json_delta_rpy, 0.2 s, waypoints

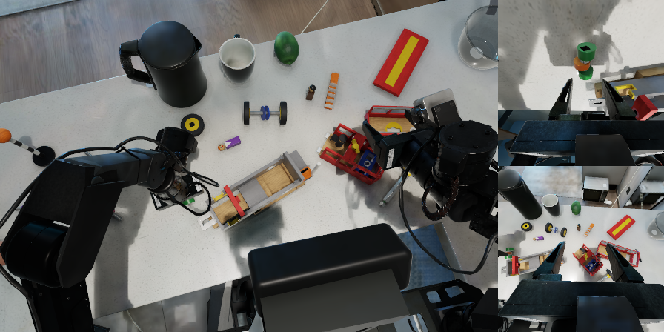R 343 -220 288, 83 7 -56, 8 -100 -1, 71. L 328 174 53, -1 -5 -100, 20 -98 5, 48. Camera 169 52 816, 26 -5 -96, -18 -98 0

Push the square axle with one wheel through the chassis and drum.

{"right": {"position": {"x": -0.2, "y": 0.0, "z": 0.7}, "rotation": {"roll": 0.0, "pitch": -0.6, "yaw": -0.1}, "grip": 0.69}, "left": {"position": {"x": -0.4, "y": 1.0, "z": -23.2}, "rotation": {"roll": 0.2, "pitch": 0.6, "yaw": 0.6}}}
